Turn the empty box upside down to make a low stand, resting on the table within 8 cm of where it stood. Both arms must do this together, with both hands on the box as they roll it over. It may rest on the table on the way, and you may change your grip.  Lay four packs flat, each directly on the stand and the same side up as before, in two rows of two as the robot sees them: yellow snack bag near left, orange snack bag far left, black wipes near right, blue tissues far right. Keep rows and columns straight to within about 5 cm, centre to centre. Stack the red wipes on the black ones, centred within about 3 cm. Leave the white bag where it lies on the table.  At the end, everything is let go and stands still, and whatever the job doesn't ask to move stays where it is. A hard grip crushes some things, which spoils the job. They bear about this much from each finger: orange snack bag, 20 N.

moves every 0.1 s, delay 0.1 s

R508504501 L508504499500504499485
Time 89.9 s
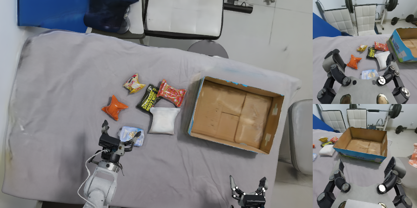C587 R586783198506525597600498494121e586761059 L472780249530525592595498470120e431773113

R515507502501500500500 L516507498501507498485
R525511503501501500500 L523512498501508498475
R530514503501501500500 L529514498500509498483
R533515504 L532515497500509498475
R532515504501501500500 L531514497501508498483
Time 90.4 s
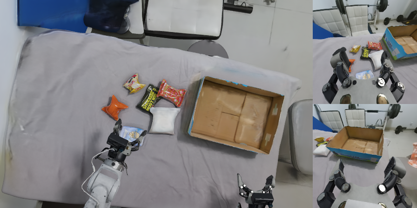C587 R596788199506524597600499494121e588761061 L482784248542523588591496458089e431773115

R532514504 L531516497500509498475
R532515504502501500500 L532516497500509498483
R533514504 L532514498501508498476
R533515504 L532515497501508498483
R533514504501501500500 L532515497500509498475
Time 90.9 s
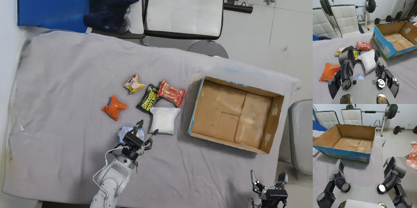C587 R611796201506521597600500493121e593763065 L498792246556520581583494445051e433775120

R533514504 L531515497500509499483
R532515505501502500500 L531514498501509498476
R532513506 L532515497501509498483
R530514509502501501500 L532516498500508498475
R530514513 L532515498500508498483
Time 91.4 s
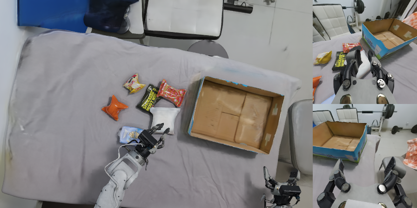C587 R627803203508519598600501492121e598766072 L514799244568517571573492432012e436776127

R526514519 L531515500501509498494
R520511522501501500500 L528515501501508498500
R512505516 L518510501500505499500
R507505515 L515508501500504500500
R506505516501500500500 L515508502500504499500
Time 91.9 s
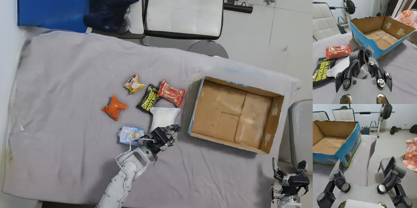C587 R637809211509518598600502490121e602769083 L527806244577514562564490424000e440777135

R504503516 L515509501500505499500
R503503513 L512507501500504499500
R502502510 L509505501
R502502508501500500500 L508504501501503500500
R502501507 L507504501501504499500
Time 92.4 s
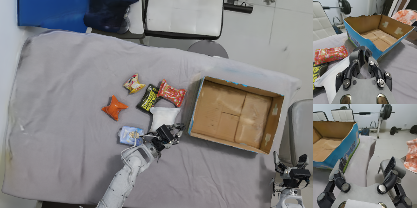C587 R639811217510517598599502490121e603771089 L533809244581513558559490420000e443777141

R502502507 L506504502500503499500
R501502508 L506505501500503500500
R501502508 L507504500500504499500
R500501505501500500500 L505502500
R499500502 L502501501
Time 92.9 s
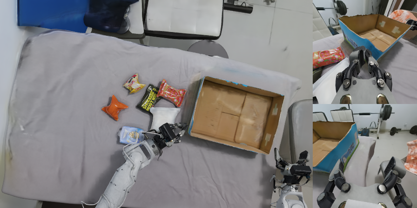C587 R641811221510516598599502490121e604772093 L536811245584512553554489416000e444776145

hold
hold
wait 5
R488499503 L508498496
R477498506500499501500 L517496493
R475500506500497501500 L518496491
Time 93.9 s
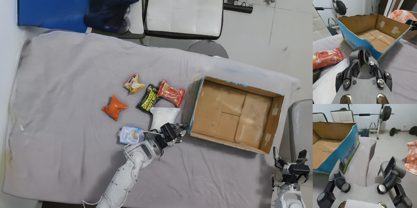C587 R638811222510516598599502490121e603773093 L538811244584511552553489416000e445776146

R482502503500497501500 L513498491501502500500
R484499502500497501500 L512495490501503499500
R484496502500497501500 L511492491500503499500
R485484502500496501500 L511480491495503500500
R485473503501496502500 L511468491491503501500
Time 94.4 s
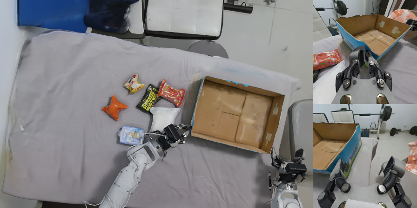C587 R635809223510516598599502489117e602773092 L540810244583514554555489417000e446777144

R487461503499496502500 L513454490487503501500
R488456502495496502500 L513447490484503501500
R486469503498496501500 L512461492492503499500
R485487503501496500500 L511480494500503498500
R484502501500496501500 L510495492500503498500
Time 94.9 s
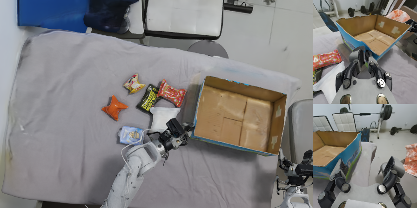C587 R636794223510520597599503489117e605770089 L540794243582528549556475421000e449777142

R484501502500496501500 L510494492500503498500
R484501502500496501500 L510494492500503498500
R484501502500496501500 L510494492500503498500
R485501502500496501500 L510494492501503498500
R485501502500496501500 L510494493501503498500
R484501502500496501500 L510494492500503498500
R485486502492496503500 L511479491492502500500
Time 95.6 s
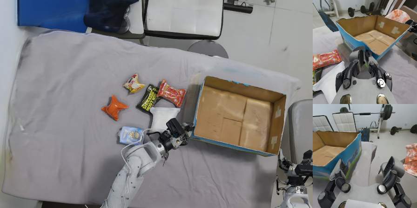C587 R636794223510520597599503490117e606770089 L540794243582528549556475421000e449777142

R487471502485496505500 L512462491485502502500
R488459504485495504500 L514450493485502501500
R488464505484495505500 L513455494484502501500
R489469505484495505500 L513462493484502501500
R489471505484495504500 L514464494484501502500
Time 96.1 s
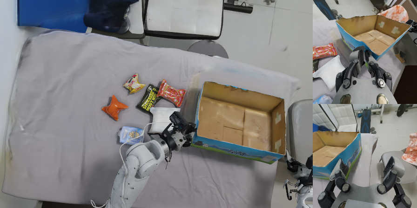C587 R637784222506549587599508488117e615764093 L541782241579547539560457432000e456775149

R489476504484495504500 L514469494483501502500
R490479504484495504500 L513471494483502501500
R490485504483495505500 L513476493483502501500e499483537
R490486504483495505500 L513479493483501501500e493481539
R489489503482495505500 L510486492483502504500
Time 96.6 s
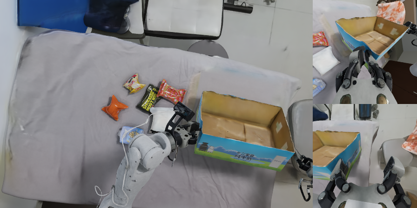C587 R639774222500577563599511487116e628751109 L542771241574564521565440453000e460767167

R490491503482496505500e516468534 L510488492482502503500
R490494504483497506500e512470534 L510491493482502503500
R489498502483496506500 L508497494482502504500e481470536
R487503503483497506500 L507503495482502504500
R487506502482497506500e509451528 L506507495482502504500
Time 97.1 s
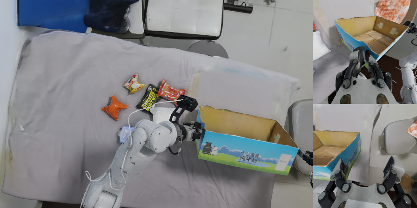C587 R640773222495593537598512484116e634737124 L544770239570571501569433474000e454756183

R488509501483497505500 L507509493483502502500
R488509502485498505500 L506509494484502502500
R489507507492498503500 L506509498491502501500e500484512
R489505511498497502500 L506507503
R490505512500498502500e496492511 L506506504
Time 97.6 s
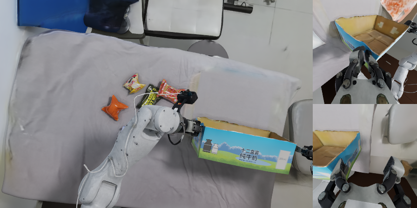C587 R640779221491599514598512481116e635721136 L544776240566573483572432489000e453747191

R492506512e497491510 L507503505
R498502506 L503501502499500499500e495490507
R501500501500499500500 L499500501500499500500e488491506
R505500501507499499500 L490502501509500500500
R512499501515500498500 L486499503516501498500
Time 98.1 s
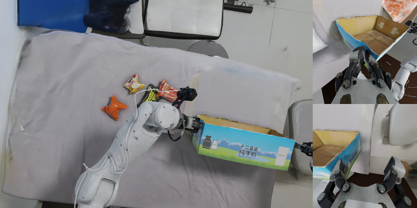C587 R641781225491598516598512483119e635719137 L544778242567573485572432488000e451744192

R511504496517501497500 L487504500517501497500
R506508495516500497500 L493507498517500496500e470515485
R500513495515499497500 L496513494518500496500e472516482
R500516494515500497500 L497518492518501497500
R498521492515500498500 L498522490517501497500
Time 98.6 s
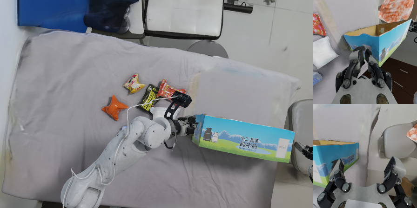C587 R645783226496588547598511487120e640720120 L540780244571569510568435465000e437752185

R499524491515500497500 L498523491517500497500
R498527490515500497500 L498526490516500497500
R498528490515500497500 L498527489516501497500
R498529489514500497500 L497528489517501497500
R498527489513499497500 L497527489516500497500
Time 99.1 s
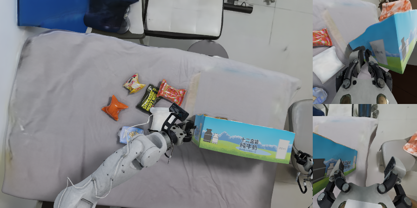C587 R644792225501569573599509490120e641720107 L540791242576557531564446445000e429760174

R498519491507499499500 L498519491508500499500
R500517492507500499500 L499516492507500499500
R501513496511501498500 L499512497512500498500
R500519492508500498500 L498517492510501499500
R499513495503500499500 L498512495504500499500
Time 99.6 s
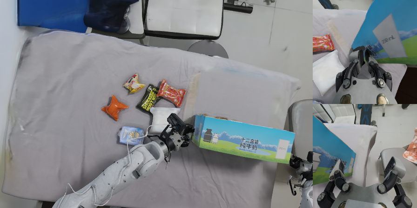C587 R644800222503552585599507492120e641721105 L540799240578546543562457434000e425764165

R500509496504500499500 L498510497505500499500e500506490
R500506498507500499500 L498508498508500499500
R500511495507500499500 L498510496507500499500
R500510496507500498500 L499510497507500499500
R500509496503500499500 L499508498504500499500
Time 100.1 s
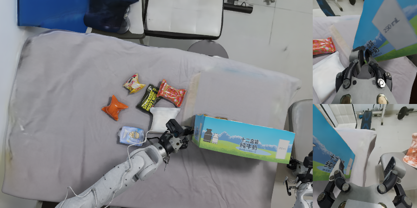C587 R644803222504540592600505493120e640724106 L539802239579537549560466428000e424767161

R500507497507501499500 L499507497508500498500
R500503499515501497500 L499506498516500497500
R499509496508500498500 L499509495509500499500
R500509496 L499507496
R501502499
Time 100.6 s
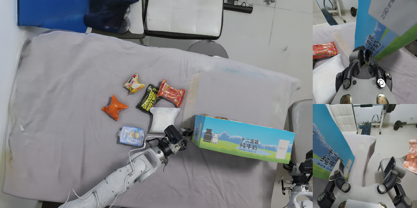C587 R644805221505527596600504493120e639728109 L539805238580527553559475424000e424768158

R501501499
hold
R492501501 L509501497499499500500
R484501503499499499500 L519501494499498500500
R478501504499497501500 L520499491499500499500
R480500504500497502500 L514498491500502499500
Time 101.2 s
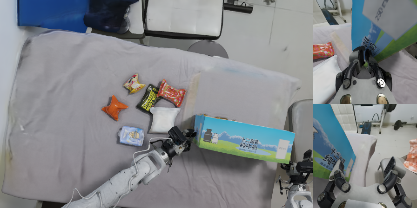C587 R641806222505528596600503494120e639728108 L543805237579527555561474425000e427769158

R484490503496497503500 L509488492495503500500
R484481503491497504500 L509477491490503500500
R484474503487497505500 L509469492486503500500
R484472503484497505500 L508466494483502501500
R484477502484497505500 L508471494483503501500
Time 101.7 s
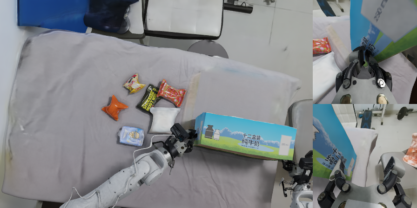C587 R640801220505546589600504492118e640722104 L543800236577541549563463431000e427768160

R484483502484497506500 L508476494483503500500
R483490500483497506500 L507483494482502501500
R484491501483498505500 L508485494482502501500
R484494501483498506500 L508489495482503501500e518497514
R483496502484497507500 L507492496482502502500e519497514
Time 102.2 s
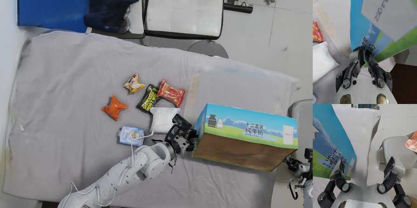C587 R639797217501574567599508489118e641718104 L543795234575559530565445447000e431765168

R485499502483497506500 L507494496482502502500
R486501502483498506500 L507495496482502501500
R486505503483498506500 L506501498482501502500
R487509503483498506500 L507506498481501502500
R487512504484498505500e492518534 L507508498483501502500
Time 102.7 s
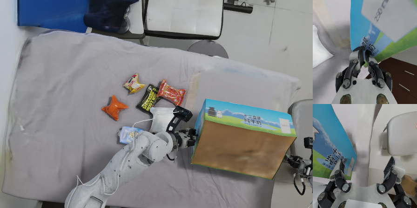C587 R639800215495593538598512485118e640722115 L542797233570571507569435468000e439762175

R488513505486498505500e490518534 L507509498485501501500
R488516508493498505500 L507511503491501500500
R491516512498498502500 L508511506497501499500
R492517517 L510511511
R492519521 L510514515
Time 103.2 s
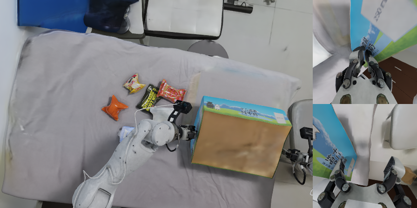C587 R639807217492597522598512483118e636728128 L543804236568573495571432480000e446759181

R491519521501498503500 L509516514
R491519519501498503500 L510516511
R492515515 L509512509
R493512512500499501500 L507510507
R498507506500499500500 L501506504501501499500
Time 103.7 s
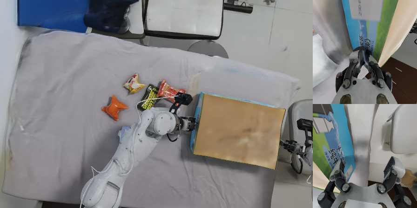C587 R641816225491597522598512483118e632733137 L544813243568573494571432480000e453755184

R503503501500499500500 L496503502501500500500
R510497499 L490496503
R516492498 L483492504
R515475499503501499500 L484477504503499500500
R513461500506501498500 L489464503506500499500
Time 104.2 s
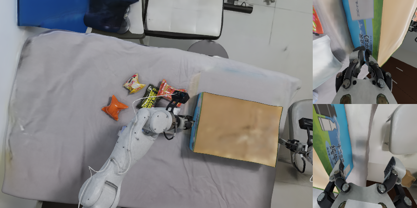C587 R644815225491597522598512485120e631732138 L540811245568573495571433479000e451755185

R509450501509501498500 L494452501509501498500
R506446501510500499500 L494449501509500498500
R503466501506500499500 L497468501506500498500
R501488501e501502495 L499490501
Re499505500 L499502500
